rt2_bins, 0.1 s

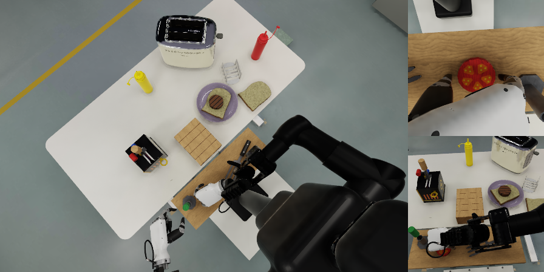R 269 146 10, -2 0 -100, 8 100 0, 74, tips -21 98 189, -18 186 200, -34 117 152, -55 123 145, -76 129 139. L 307 275 138, -2 -87 -50, 100 -3 0, 34, tips 20 129 171, 22 198 183, 30 145 130, 52 150 125, 74 154 119. Camera 347 99 953, 13 -12 -98, -71 -71 0

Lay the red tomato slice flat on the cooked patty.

0 128 128 128 128 128 128 100 128 131 128 127 124 129 128 128 128 128 128 128 128 128 128 128 128 128 128 128 128 146 128 128 128 128 128 128 128 128 128 128 128 128 128 128 128
